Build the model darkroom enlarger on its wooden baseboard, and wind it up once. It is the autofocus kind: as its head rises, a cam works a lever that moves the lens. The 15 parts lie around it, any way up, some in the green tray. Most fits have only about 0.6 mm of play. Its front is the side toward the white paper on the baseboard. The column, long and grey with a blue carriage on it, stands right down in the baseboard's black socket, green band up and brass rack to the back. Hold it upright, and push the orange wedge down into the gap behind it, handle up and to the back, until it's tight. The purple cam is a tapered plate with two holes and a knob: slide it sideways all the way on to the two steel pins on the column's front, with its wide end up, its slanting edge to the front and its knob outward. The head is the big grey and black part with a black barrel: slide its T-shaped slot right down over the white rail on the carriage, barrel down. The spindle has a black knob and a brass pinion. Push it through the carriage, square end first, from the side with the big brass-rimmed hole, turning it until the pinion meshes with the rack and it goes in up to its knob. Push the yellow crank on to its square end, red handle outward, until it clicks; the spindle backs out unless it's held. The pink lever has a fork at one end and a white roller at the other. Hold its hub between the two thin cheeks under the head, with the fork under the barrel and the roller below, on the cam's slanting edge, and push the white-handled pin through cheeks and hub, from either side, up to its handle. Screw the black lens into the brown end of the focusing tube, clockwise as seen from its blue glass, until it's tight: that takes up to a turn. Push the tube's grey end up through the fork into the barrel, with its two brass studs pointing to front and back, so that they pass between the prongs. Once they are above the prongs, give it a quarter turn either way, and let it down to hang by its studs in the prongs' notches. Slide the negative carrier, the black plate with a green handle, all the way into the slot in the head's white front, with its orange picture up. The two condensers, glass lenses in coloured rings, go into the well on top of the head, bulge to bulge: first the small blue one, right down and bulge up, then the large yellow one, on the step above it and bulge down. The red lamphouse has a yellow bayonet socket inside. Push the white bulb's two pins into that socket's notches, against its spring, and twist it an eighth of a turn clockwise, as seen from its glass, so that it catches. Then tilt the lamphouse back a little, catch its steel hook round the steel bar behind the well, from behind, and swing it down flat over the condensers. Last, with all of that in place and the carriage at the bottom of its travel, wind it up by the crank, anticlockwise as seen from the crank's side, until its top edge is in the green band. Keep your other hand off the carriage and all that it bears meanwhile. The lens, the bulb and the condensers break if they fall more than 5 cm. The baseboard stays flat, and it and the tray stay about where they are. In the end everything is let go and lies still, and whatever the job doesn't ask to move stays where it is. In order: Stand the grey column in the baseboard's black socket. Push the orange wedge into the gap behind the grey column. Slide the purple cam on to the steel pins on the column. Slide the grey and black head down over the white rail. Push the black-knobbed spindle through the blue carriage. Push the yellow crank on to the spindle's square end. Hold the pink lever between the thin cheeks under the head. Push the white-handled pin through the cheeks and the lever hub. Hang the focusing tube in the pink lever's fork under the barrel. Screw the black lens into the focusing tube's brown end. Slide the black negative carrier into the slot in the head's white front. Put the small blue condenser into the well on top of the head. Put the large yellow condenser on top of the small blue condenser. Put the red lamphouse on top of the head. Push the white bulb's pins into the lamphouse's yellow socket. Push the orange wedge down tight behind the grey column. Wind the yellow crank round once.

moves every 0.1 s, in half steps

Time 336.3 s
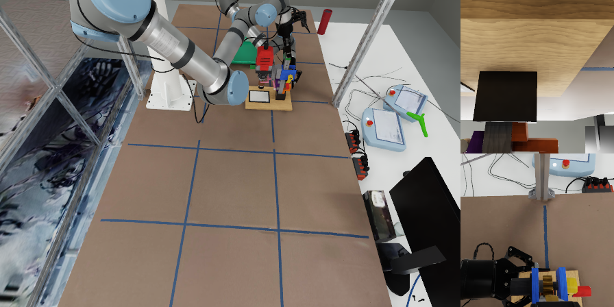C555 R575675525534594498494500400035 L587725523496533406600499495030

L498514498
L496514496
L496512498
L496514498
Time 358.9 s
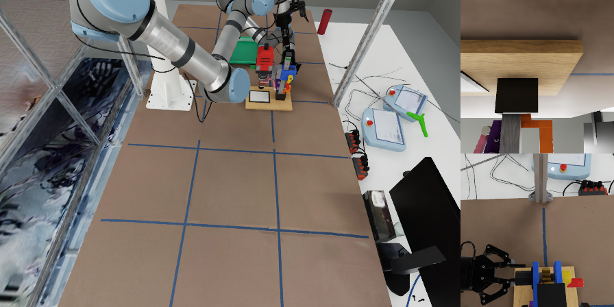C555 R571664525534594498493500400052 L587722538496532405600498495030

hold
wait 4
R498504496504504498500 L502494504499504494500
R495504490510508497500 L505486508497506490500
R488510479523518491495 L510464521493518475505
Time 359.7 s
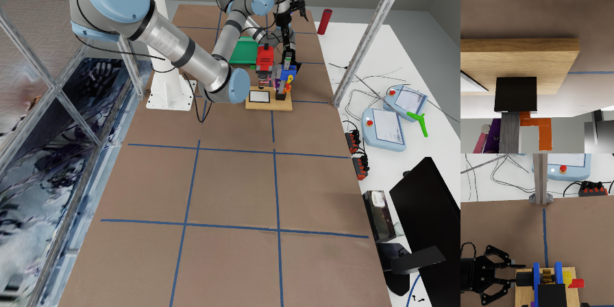C555 R571664525535594499492502400052 L588721538495532405600497494030

R480518464535528488495 L516446533488526461505
R474530448553542486492 L509418547484544443508
R469540437569554485492 L502396556480558428508
R468554429583562487492 L484382558483576421507
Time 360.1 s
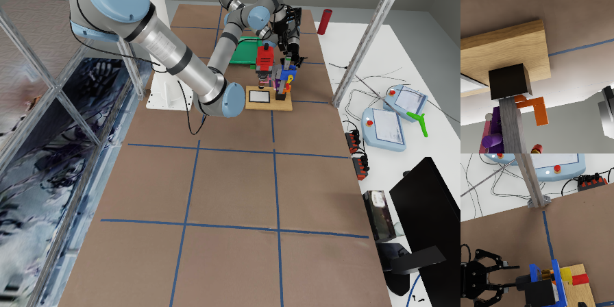C555 R569667520541590511477522405046 L589712543486528405595476479037

R468562425593566490494 L468372554487588417506
R470574427602566497493 L452374543501598419506
R472582431607564503494 L443380532512604422506
R479590434608560510500 L444392520532602426506
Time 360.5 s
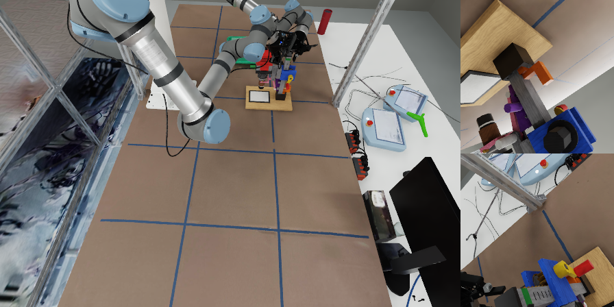C555 R566675512551580533455557431040 L583697548460535415567448447043

R483596437606556517500 L447406516547600429506
R488604441603548523500 L465420508565588429507
R492608445602542527500 L478428504577578427506
R497602454589534527500 L502436498586560422505
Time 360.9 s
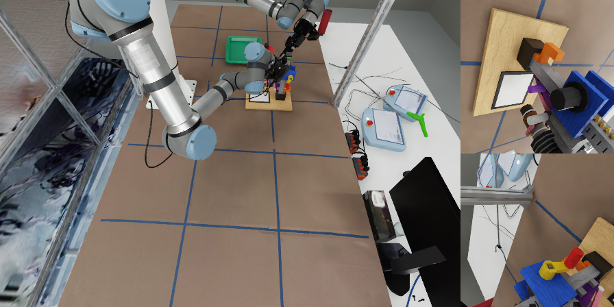C555 R565686505555564554440575472038 L577687550447566447525452416049

R500596460579528528500 L525440491589544414500
R499578470561520522500 L546438479584526404500
R499562476546514517500 L559436467579512395500
R498542484529508511500 L562424445564498386500
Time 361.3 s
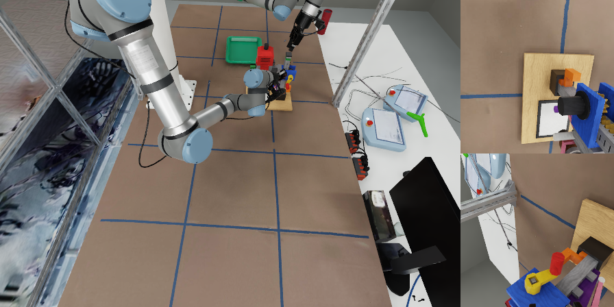C555 R566696502555552565431573500038 L581681549472595484498482402052

R499528490517504508500 L562414425549488378500
R497518494509502505500 L523402393530488386500
R498512496 L482394369513488394500
R496508500 L438412374504498423500
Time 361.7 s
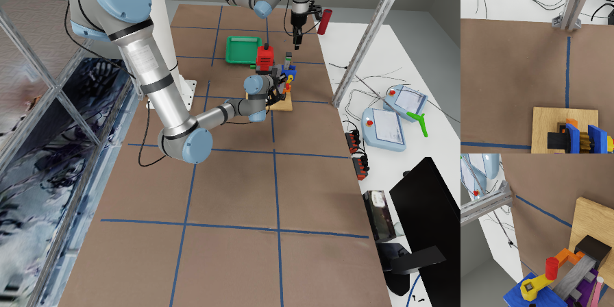C555 R566698501555550567430571505038 L585671539519598500498501400052

R498506500 L407432387497506450500
R498504500 L409458417497508474500
L417480443499510490500
L442492466500508498500
